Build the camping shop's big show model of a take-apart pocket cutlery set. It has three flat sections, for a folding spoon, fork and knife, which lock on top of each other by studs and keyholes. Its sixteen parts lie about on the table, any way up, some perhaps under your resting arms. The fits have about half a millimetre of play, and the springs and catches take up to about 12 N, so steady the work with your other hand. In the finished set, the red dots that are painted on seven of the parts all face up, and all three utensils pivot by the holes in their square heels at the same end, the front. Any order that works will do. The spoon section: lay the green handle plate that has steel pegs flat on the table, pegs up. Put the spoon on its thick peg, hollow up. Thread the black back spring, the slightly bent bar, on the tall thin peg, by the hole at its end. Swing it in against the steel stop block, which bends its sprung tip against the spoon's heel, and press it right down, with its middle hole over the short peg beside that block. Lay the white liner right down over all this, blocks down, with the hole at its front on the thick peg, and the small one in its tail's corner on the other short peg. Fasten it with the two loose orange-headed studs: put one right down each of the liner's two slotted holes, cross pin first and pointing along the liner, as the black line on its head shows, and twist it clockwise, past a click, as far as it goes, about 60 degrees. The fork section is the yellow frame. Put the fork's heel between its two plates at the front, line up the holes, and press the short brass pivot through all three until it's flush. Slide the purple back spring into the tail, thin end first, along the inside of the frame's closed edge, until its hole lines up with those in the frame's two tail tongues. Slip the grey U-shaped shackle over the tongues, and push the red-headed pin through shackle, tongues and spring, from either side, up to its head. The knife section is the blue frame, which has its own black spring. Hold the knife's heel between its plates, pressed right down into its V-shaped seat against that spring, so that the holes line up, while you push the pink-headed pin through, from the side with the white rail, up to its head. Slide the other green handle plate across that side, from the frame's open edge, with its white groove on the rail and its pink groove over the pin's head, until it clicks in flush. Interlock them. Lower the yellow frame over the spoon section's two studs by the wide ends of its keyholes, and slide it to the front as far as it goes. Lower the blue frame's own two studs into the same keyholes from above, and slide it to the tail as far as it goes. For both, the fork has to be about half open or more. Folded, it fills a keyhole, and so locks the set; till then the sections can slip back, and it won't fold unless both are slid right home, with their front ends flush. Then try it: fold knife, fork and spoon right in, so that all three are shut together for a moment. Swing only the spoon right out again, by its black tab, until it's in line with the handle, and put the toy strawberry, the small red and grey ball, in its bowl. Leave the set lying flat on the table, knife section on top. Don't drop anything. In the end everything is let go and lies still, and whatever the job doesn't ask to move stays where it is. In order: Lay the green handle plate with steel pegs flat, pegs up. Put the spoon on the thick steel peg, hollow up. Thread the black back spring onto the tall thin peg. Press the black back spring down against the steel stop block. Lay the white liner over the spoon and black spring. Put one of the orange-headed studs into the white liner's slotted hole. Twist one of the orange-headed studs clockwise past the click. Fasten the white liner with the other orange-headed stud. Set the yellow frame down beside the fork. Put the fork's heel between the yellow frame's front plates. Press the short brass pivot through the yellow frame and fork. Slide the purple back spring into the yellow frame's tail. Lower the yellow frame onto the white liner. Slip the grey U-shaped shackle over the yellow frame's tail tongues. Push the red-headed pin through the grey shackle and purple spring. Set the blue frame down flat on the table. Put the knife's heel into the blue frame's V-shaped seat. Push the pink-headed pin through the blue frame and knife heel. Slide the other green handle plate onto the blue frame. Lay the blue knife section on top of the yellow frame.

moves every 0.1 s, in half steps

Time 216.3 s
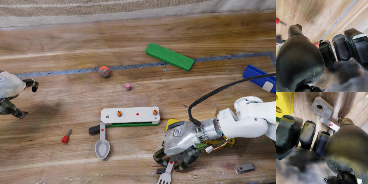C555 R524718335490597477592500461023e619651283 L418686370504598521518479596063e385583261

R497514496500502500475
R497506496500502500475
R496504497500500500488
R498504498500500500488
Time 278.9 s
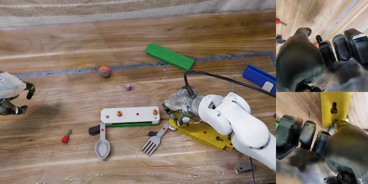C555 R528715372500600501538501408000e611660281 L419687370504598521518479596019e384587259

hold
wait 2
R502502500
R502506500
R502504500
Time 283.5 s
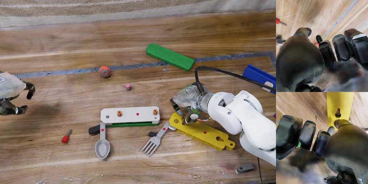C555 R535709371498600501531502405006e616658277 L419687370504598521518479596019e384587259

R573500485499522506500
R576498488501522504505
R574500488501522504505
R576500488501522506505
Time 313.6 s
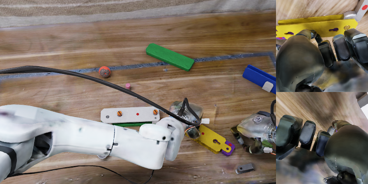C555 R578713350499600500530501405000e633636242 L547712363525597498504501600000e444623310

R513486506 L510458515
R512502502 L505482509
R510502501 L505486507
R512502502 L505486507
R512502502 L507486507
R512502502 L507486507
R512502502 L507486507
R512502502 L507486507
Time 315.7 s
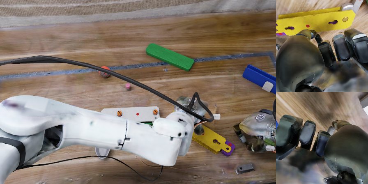C555 R579712351499600500529501404000e634636241 L548709363514599499503501600000e451619312

L533494478502502533500
L522510485501502522500
L513520496503502510500
L498528498
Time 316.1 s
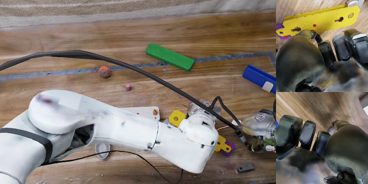C555 R579712351499600500529501404000e634636241 L552710361502600500504500600000e463616313

L499526496
L501518496e516496498
L500514498e514492500
L499508504
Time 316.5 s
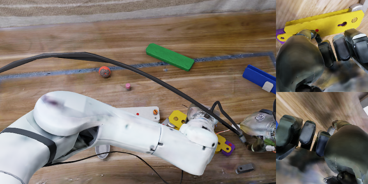C555 R579712351499600500529501404000e634636241 L552714360501600499504501600000e465617312

L499508506
L498512502
L496514497
L495514495
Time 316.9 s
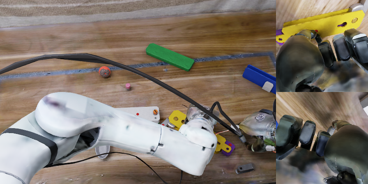C555 R579712351499600500529501404000e634636241 L552715360501600500504500600000e465617312

L497510496
L496506497e506498499
L498504500
L498504500
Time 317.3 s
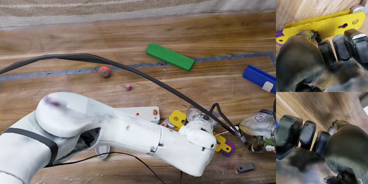C555 R579712351499600500529501404000e633636241 L552716360502600500504500600000e465617312

L498504500
L496504497
L496504497
L496504497
L496504497
L496504497
L496504499
L498502500
L498502500
R498500498499514504500 L498502498
R497500496501530510500 L498502498
R489502490502536514500 L498502500
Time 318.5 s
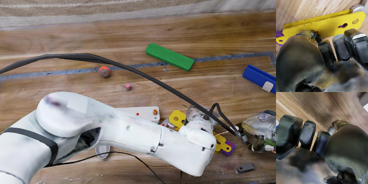C555 R580712351496600502515502401000e632639238 L552716360502600500504500600000e466617312

R485502488502534516500 L498502500
R483502488502534516500 L498502498
R485502490502534514500 L498502498
R483502492502534514500 L498502500
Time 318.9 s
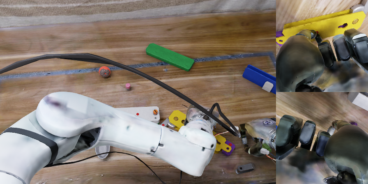C555 R579713350487599506490504401000e626646231 L552716360502600500504500600000e466617312

R483500492502534516500 L498502500
R483500492502534516500 L498502498
R483500492504534517500 L498502498
R483500492504534517500 L498502500
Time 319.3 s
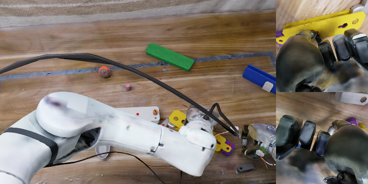C555 R578713349480597512465504407000e619654227 L552716360502600500504500600000e466617312

R483502492502536516500 L498502500
R483502494502534514500 L498502498
R479504493502532516500 L498502498
R483522494500520512500 L498502500
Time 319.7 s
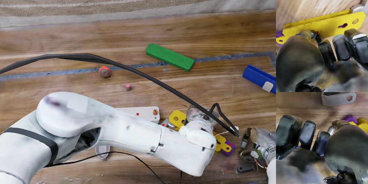C555 R577714348474595519444501417000e611662226 L552716360502600500504500600000e466617312

R486534496501508506500 L498502500
R496538497500504502500 L498502498
R497526496 L498502498
R498512498 L498502500
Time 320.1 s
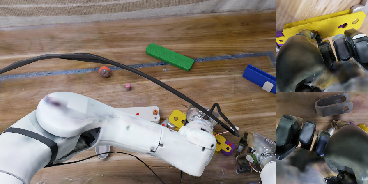C555 R576719347474594520441501419000e608664225 L552716360502600500504500600000e466617312

L498502500
R491500505 L498502498
R487500510 L498502498
R487500508 L498502500
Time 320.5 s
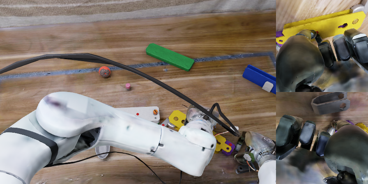C555 R574719348473594520441501419000e607665226 L552716360502600500504500600000e466617312

R489500507 L498502500
R487500506 L498502498
R487500506 L498502498
R487498504 L501502496
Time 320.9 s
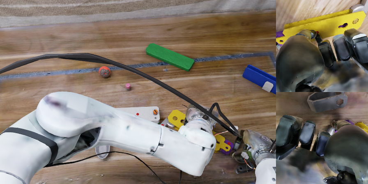C555 R573719350474594520441501420000e607666228 L552716361501600500504500600000e465617312

R488496502 L501502496
R485494504 L501502496
R485494504 L503502496
R487494504 L503502494
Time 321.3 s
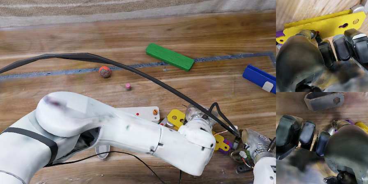C555 R572719350474594520440500420000e607666229 L551716361501600501504499600000e465617312

R490494503 L503502494
R492494503 L505502495
R492496503 L505502495
R492496503 L505502495
R492494503 L505502495
R492494503 L505502495
R494494503 L505502495
R494496503 L505502495
R492496503 L505502495
R492494503 L505502495
R494494501 L505502493
R494496501 L503502492
R489496505 L503502492
R487496506 L505502493
R487494506 L505502493
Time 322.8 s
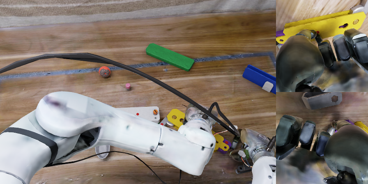C555 R572719350474594520440500420000e607667230 L551716361501600501504499600000e465617312

R490496503 L503502492
R492496503 L503502492
R492496503 L505502493
R492496503 L505502493
R492496503 L505502495
R492496503 L505502493
R494496501 L505502493
R494496501 L505502493
R496496501 L505502493
R496496501 L505502493
R496496501 L505502493
R496496501 L505502493
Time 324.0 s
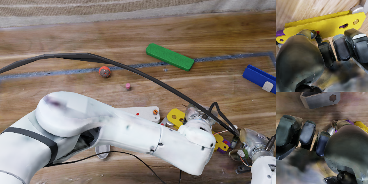C555 R571719351474594520441500419000e606667231 L551716361501600501504499600000e465617312

R496496501 L505502493
R496496501 L505502493
L505502493
L505502493
R506498497 L505502493
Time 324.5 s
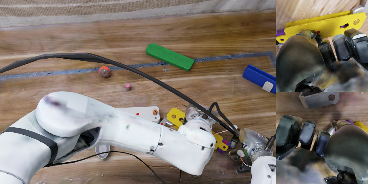C555 R571719351473594520441500419000e606667230 L551716361501600501504499600000e465617312

R513500492 L505502493
R518494488502502502500 L507498493
R522490487 L509494495
R521474491 L507468495
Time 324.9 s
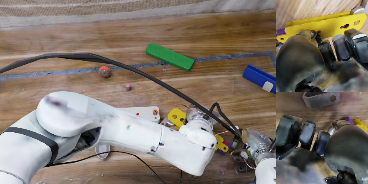C555 R571716349471593521442500419000e607665227 L552715360501600499504501600000e466616312

R519460494 L504440501e500454512
R516472498 L502444512e503460510
R514492500 L501464524506498501500
R513508496 L498488514
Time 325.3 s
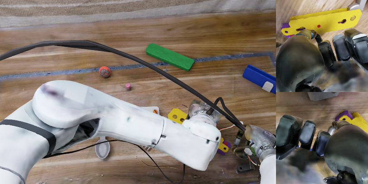C555 R572711349471593521442501419000e609664228 L552709359501600498504502600000e466611314

R512508498 L499492510
R512508498 L498492512
R513508496 L498492512
R513510494 L498492512
R513510496 L499492510
R513510496 L499492510
R513510496 L499492508
R513510496 L499492508
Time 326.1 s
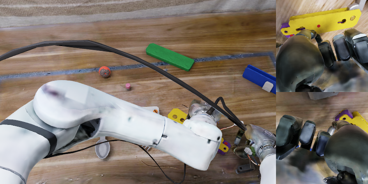C555 R572711349471593521442501419000e609664228 L552709359500600498504502600000e466611314

R513510496 L499494508
R511506495 L499494508
R508504497 L499494508
R506502499 L499494508
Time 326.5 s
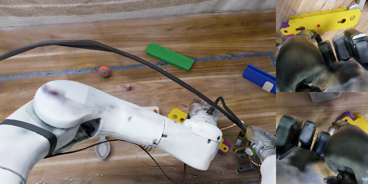C555 R573711349472594521441500419000e609664228 L552709359500600498504502600000e466611314

R504502501 L499494508
L499494506
L499496506
L499496504
L499498504
L499498504
L499498504
L499498504
L499498504
L499498504
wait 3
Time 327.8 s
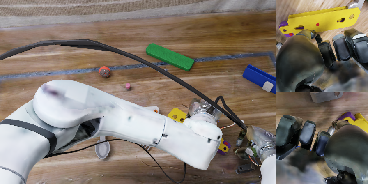C555 R573712349472594521441500419000e609664228 L552708360500600499504501600000e466611314

hold
R481492506505500505540 L472490500502502500500
R460486511509502509540 L444480499
R442486513510504513537 L424476498
R459492507505502511516 L450486497
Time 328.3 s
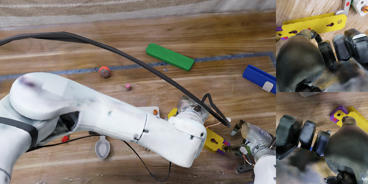C555 R568709351469591526439502421042e605667228 L544705360501600500504500600000e458608316

R459492507505502511521 L450486497
R454488512509504511515e455524492 L442482494502502500500e451460506
R440486514510502513508e445526489 L424478496e439448504
R459494505505500509500 L450484499
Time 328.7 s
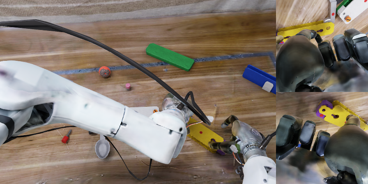C555 R560707353463587532437502422062e598671227 L534702360501600501505499600000e448602316

R484498500 L450484499
R496500499 L442482492500502500500
R496500499 L424478496
R496500499 L450486497e464460495
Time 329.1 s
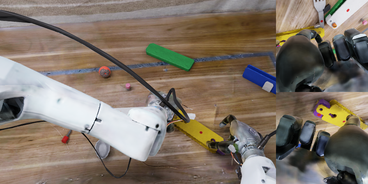C555 R559707354462587533437502422062e596672227 L522697360501600502505498600000e438595315

R496502497 L450486497502502500500e467456492
R496502497e487504492 L442480496
R496502497e487504492 L422478498
L448488497
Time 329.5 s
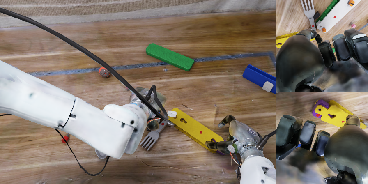C555 R558707354462586533437501422062e595672226 L511693360501600504506496600000e429587313

L448488495
L441486492500502500500
L420482497
L444490497
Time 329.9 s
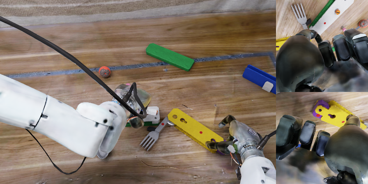C555 R558707353462586532437501422062e595672226 L500690360501600504507496600000e421581308

L446490495502500502500
L440484494
L422484494
L446490497
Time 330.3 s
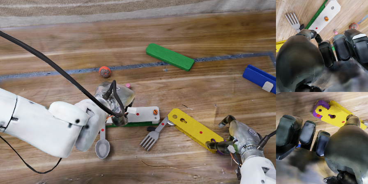C555 R558707353462586532437501422062e595672226 L490687360501600506507494600000e413575302

L446490497500500500500
L438486494
L418486495500500500500
L417486499
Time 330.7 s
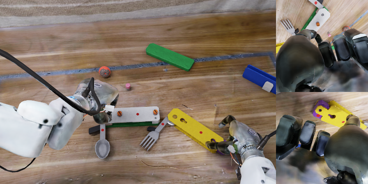C555 R558707353462586532437501422062e595672226 L479684360502600507510493599000e406569294

L417488499502500500500
L415488501
L439494500
L441494502500498502500e468502453
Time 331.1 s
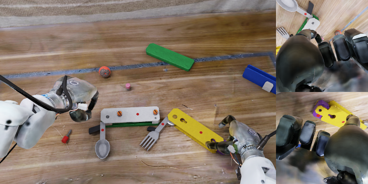C555 R558707353462586532437501422062e595672226 L466681360502600509511491599000e399565284

L437490502502502500500e459506442
L417492503
L443496503
L443494503502498500500e472514450
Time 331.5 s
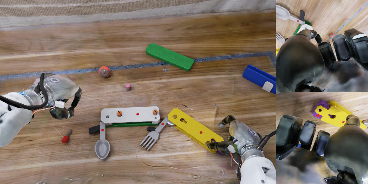C555 R558707353462586532437501422062e595672226 L455679361502599510512490599000e394565275

L437492500e464524437
L417492503502498498500
L447494505
L447494505e479530449
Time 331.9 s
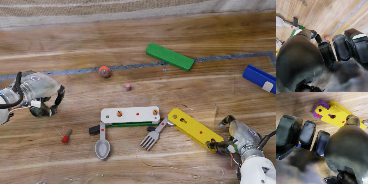C555 R558707353462586532437501422062e595672226 L443678362502599512513488598000e389569265

L439492502502502500500e469558427
L426492508
L427498515504498497500
L427504517506500497500e492532473
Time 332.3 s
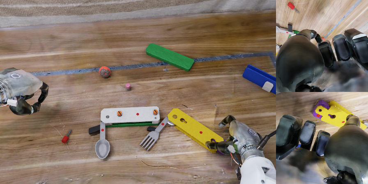C555 R558707353462586532437501422062e595672226 L431677364503599515515485598000e385577255

L427510515504500499500e494528483
L446510509502500498500
L468520512504502499500
L482528514
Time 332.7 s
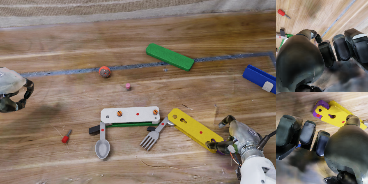C555 R558707353462586532437501422062e595672226 L422678367504598519515481597000e384580254

L487536508500502502500
L493530505500502500500e500520514
L494526503e499522508
L494522503500502498500
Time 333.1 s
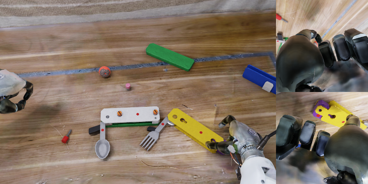C555 R558707353462586532437501422062e595672226 L420683369504598520516480597000e385583258

L496518503
L496518503
L496518503500502500500
L498516502e499512506
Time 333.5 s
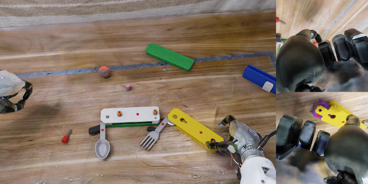C555 R558707353462586532437501422062e595672226 L418685371504598521517478596000e385583260

L500512498e498510500
L503508496
L501506496
L501506496
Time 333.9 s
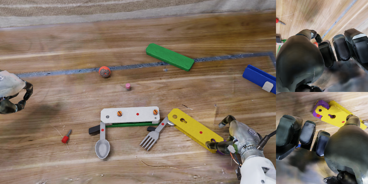C555 R558707353462586532437501422062e595672226 L418686371504598521518479596000e385584260

L501504496
L501504496
L501504496
L501504496
L501504496
L501504496
L501504496
L500504498
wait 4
R493516507
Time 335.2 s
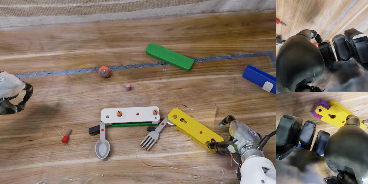C555 R558707354462587533437501422062e595672226 L418686370504598520518479596000e385585260

R484532512
R476542515
R476544513
R485526508
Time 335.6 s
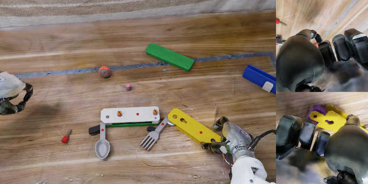C555 R555714356462587533437501422062e591674228 L418686370504598520518479596000e385585260

R489518505
R489514507
R489510505500500502460
R494504501500500502460
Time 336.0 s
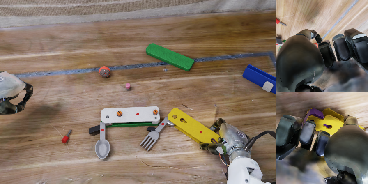C555 R554717357462586532437501423051e590675228 L418686370504598520518479596000e385585260

R498500502500500502460
R498500502500500500460
R498500500500500500460
R498472500
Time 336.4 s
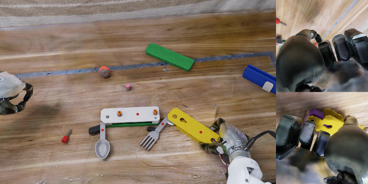C555 R554717357462587532437500423051e590675229 L418686370504598520518479596000e385585260

R498444500
R495448505
R493470509
R494492503
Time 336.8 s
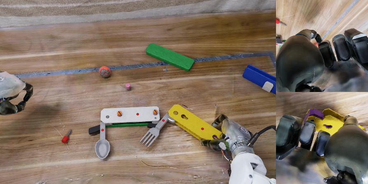C555 R554711357462587532436500423051e592675231 L418686370504598520518479596000e385585260

R496494503
R497494504
R499494504
R499494504
R499494504
R499494504
R499494504
R500494502
R498496502
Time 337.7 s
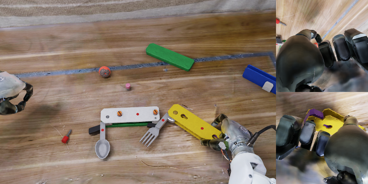C555 R554710357461587532437501423051e592675231 L418686370504598520518479596000e385585260

hold
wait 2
R491476505500496500490 L527510506504490501500
R483454508500492500490 L555522513506480501500
R480444512502492500490 L574528504504482499500
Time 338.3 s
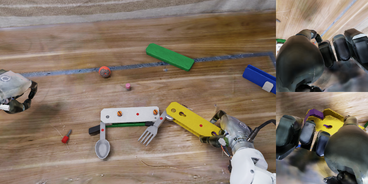C555 R552705358461587530439500421051e594675235 L423688373501597524508476597000e385586262

R463452517502484502490 L578532502504482499500
R447460523502476502490e509504541 L580532506506480499500
R448462525502474500490e506504543 L580532503504484499500
R454468528502476500490 L581534501502484500500
